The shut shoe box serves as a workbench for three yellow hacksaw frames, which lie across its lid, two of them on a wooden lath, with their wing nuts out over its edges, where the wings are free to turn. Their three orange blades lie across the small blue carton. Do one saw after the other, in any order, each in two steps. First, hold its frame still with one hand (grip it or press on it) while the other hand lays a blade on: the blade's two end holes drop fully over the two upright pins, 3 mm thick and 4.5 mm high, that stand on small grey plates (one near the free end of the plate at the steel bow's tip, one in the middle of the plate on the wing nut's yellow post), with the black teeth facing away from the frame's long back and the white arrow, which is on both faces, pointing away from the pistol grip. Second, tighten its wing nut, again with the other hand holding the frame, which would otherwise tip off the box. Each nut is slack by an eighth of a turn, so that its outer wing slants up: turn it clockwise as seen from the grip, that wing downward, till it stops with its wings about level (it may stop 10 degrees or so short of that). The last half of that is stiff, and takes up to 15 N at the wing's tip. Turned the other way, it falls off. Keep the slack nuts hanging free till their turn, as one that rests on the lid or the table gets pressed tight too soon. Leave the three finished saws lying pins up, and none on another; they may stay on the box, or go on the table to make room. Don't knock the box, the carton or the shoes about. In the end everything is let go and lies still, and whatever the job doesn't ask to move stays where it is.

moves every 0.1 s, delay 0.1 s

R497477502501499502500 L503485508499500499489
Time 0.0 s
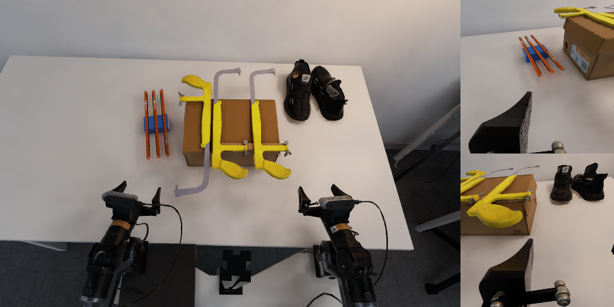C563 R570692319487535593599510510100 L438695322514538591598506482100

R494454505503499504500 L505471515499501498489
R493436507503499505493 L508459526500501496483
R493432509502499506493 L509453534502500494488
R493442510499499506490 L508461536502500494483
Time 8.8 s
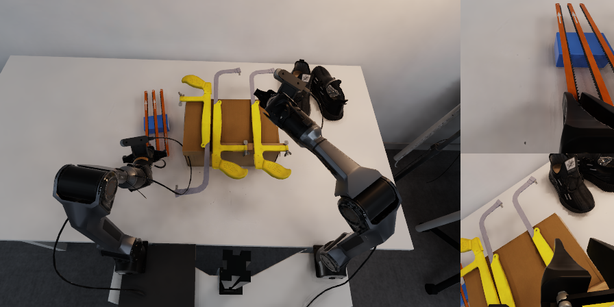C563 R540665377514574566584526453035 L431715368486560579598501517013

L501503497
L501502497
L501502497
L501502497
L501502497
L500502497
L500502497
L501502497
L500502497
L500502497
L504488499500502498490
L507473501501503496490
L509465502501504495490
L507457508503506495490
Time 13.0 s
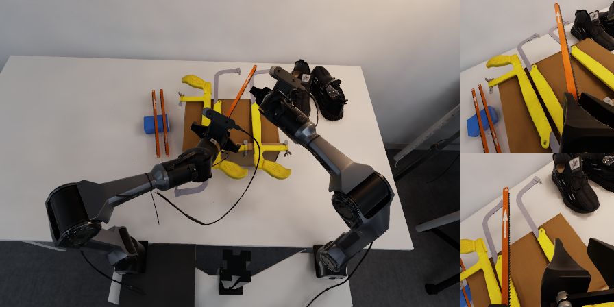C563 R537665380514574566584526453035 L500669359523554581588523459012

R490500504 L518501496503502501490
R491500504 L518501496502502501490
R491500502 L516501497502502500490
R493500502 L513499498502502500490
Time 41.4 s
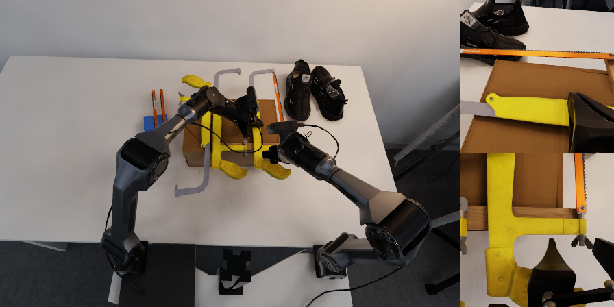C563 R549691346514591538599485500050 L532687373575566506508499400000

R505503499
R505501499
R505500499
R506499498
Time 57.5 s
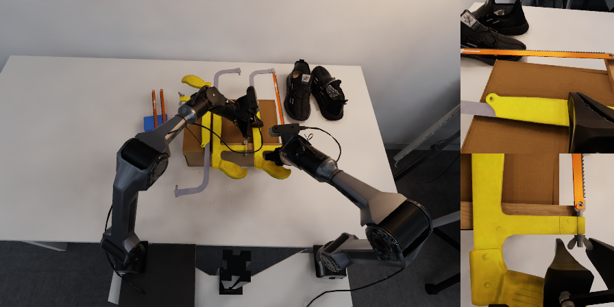C563 R551693345515591538599484500033 L532687373575566506508499400000

R499496500
R499496500
R499496500
R498496500
R498496500
R499496500
R499497500
R499497500
R499497500
R499497500
R499497500
R499498500
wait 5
R500501500
R501502501
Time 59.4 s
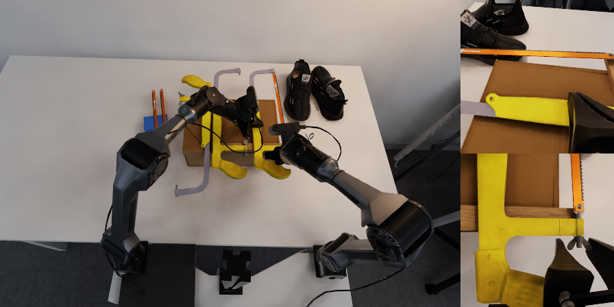C563 R551692346514591539599485500033 L532687373575566506508499400000

R501502501
R501502501499500499488
R502502500499500499488
R501502500500500500493
R500502501500500500495
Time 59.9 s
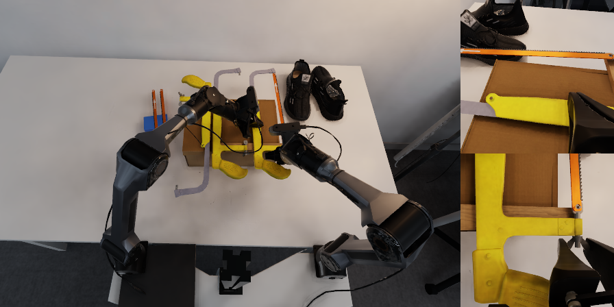C563 R551692346514591539599485500026 L532687373575566506508499400000

R500502501500500500495
R500502501500500500495
R500502501500500500505
R500502500
R500502500
R500502501
R500502500
R500502500
R500502501
R500502501
R500502500
R500502500
R500502500
R500502500
R500502501
R500502500500500500490
R500502500
R500502501
R500502500
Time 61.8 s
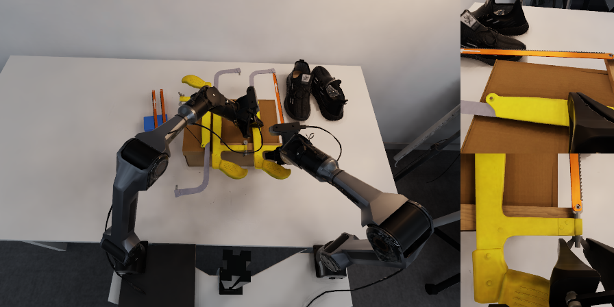C563 R551692346514591539599485500026 L532687373575566506508499400000

R500502500
R500502500500500504490
R500502500499500508490
R499502500499500511490
R499502500500500513490
R499502500500500513490
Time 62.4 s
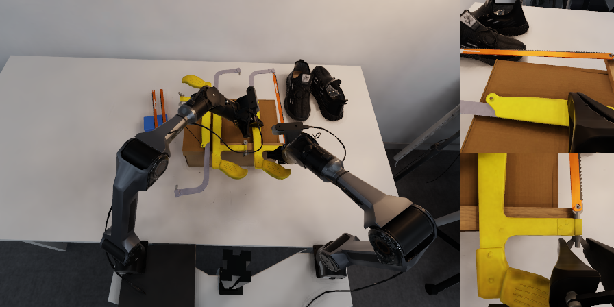C563 R551692346507592538600493500026 L532687373575566506508499400000

R499502501500500513490
R499502500499501513490
R499502500500501513490
R499502500500501513490
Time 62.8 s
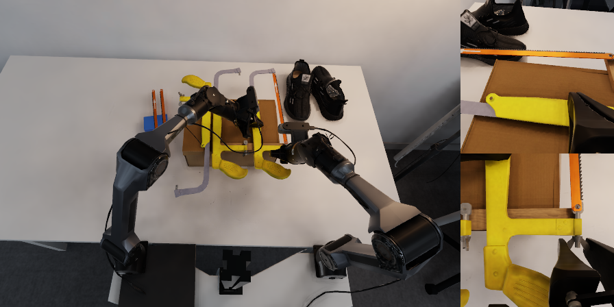C563 R551692346494592538600507500026 L532687373575566506508499400000

R499502500500500513490
R499502500499501513490
R499502500499501513490
R499502500500501509490
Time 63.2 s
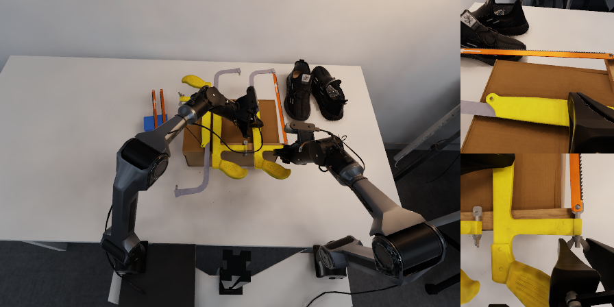C563 R550692346479590538598522501026 L532687373575565506508499400000

R500502500500501506490
R500502500500502503490
R500502500
R500502500
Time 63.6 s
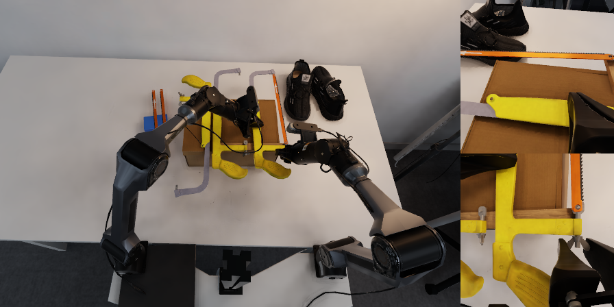C563 R550692346476589538597525502026 L532687373575565506508499400000

R500502500
R500502500
R500502500
hold
hold
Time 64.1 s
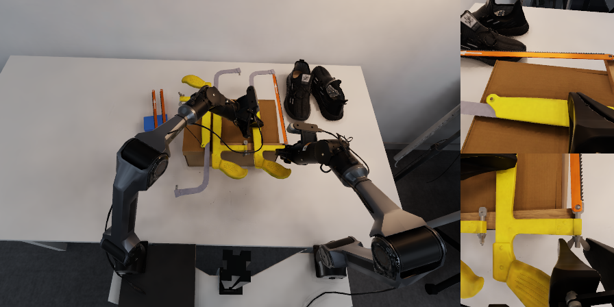C563 R550692346476589539597526501026 L532687373575565506508499400000

hold
hold
R502502500 L502501500
R504502500 L504501501
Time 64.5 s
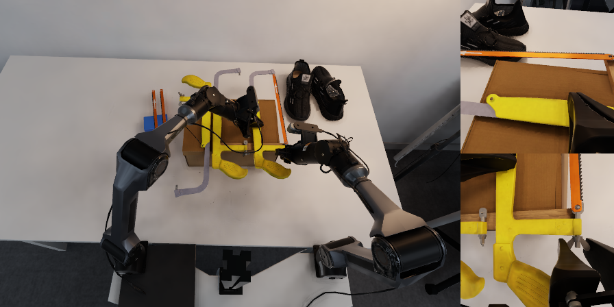C563 R550692346475589539596527500026 L532687373575565506508499400000

R506502501 L506501501
R508502501 L507501502
R510502502 L509501503
R512502503 L510501503
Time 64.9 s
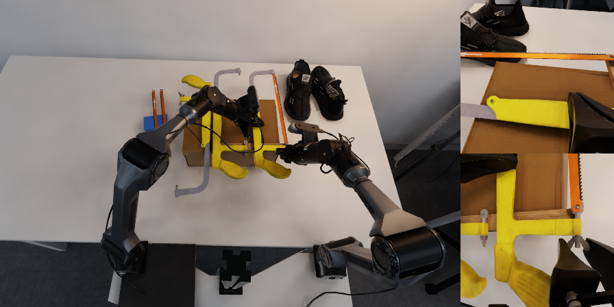C563 R550692346474588539596529499026 L533687373575566506508500400000

R513502503 L509501502
R512502502 L508500502
R510502502 L507500502
R509501502 L506500502
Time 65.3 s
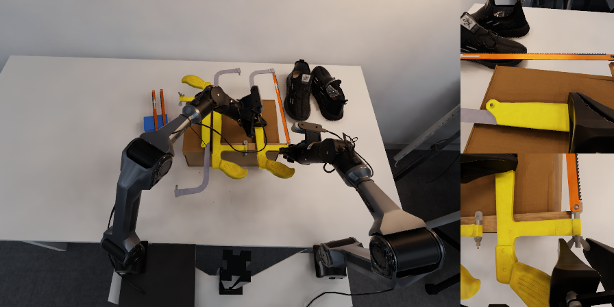C563 R553692347474588539596529499026 L535688374575566506508500400000

R507500502 L504500502
R506500501 L503499501
R506500501 L503499501
R505500501 L503499501
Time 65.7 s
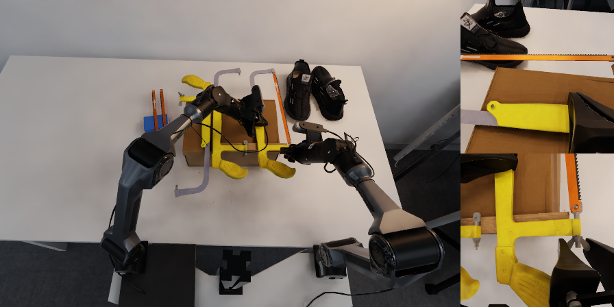C563 R553693347474588539596529499026 L536688374575566507509500400000

R505500501 L502499501
R505500501 L502499500
R505500501 L502499501
R505500501 L502499500
R505500501 L502499500
R505500501 L502499500
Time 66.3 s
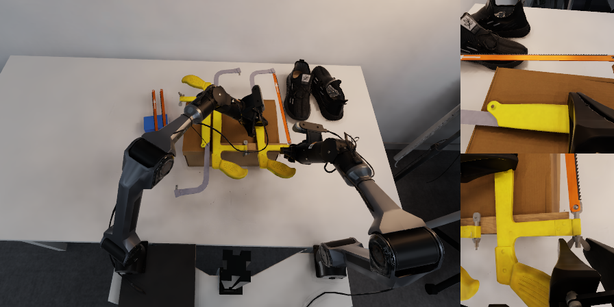C563 R553693347474588539596529499026 L536688374575566507509500400000

R504500500 L502499500
R503500500 L502499500
R503500500 L502499501
R503500500
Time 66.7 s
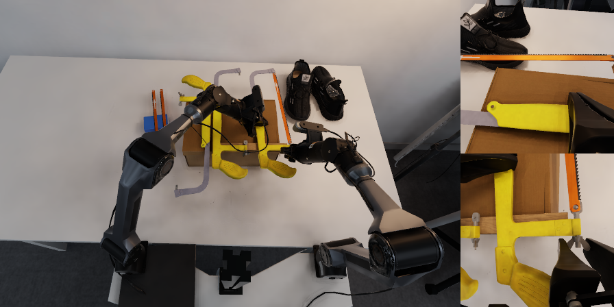C563 R554693347474588539596529499026 L536688374575566507509500400000

R503500500
R503500500
R503500500
R502500500
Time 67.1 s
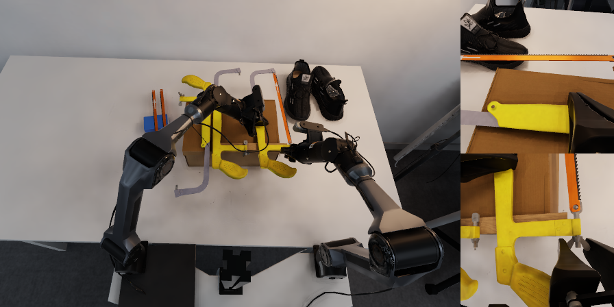C563 R554693347474588539596529499026 L536688374575566507509500400000

R502500500
R502500500
R502500500
R502500500
R502500500500499499514
R502500500500499499510
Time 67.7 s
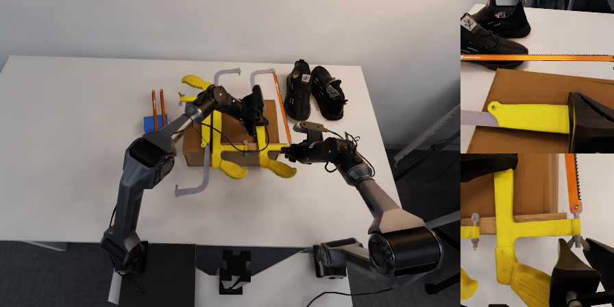C563 R554693347474588539596528499028 L536688375575566507509500400000

R501499500500499499505
R497499499
R497499499
R497499499
